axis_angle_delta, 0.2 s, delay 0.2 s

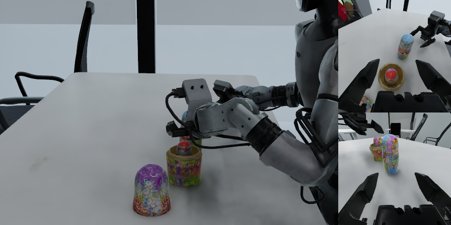R 240 -172 59, 60 77 -22, 78 -62 -2, 81. L 279 11 120, 28 -86 -42, -95 -32 3, 80. Camera 247 907 460, 8 -94 -32, -100 -8 0

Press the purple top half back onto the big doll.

right position: 0.0 0.0 0.0; rotation: 0.88 -0.19 -0.44 0.1; gripper: 8.2
left position: 1.6 11.8 0.4; rotation: -0.25 -0.24 0.94 17.9; gripper: 8.2
